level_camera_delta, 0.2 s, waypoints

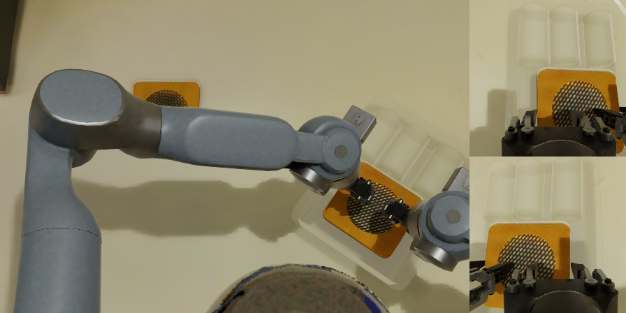R 302 1051 332, 0 95 31, 82 18 -55, 52. L 221 1048 390, 30 95 12, 78 -17 -60, 53. Camera 1128, 0 91 40, 100 0 0

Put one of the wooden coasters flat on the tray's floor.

R491551500501498501499 L507553483497500498498
